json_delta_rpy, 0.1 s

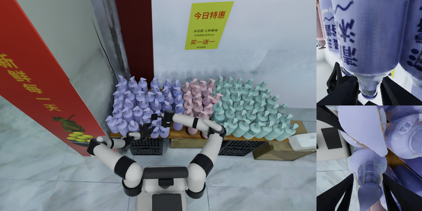R 418 -32 190, 3 8 -100, 99 -11 2, 49. L 415 57 178, 64 -75 -15, 76 65 -1, 32. Camera -126 30 1308, 53 -1 -85, -2 -100 0

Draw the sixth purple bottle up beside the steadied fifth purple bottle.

{"right": {"position": {"x": 0.6, "y": 0.8, "z": -0.3}, "rotation": {"roll": 0.2, "pitch": -0.2, "yaw": 0.3}, "grip": 0.24}, "left": {"grip": 0.24}}
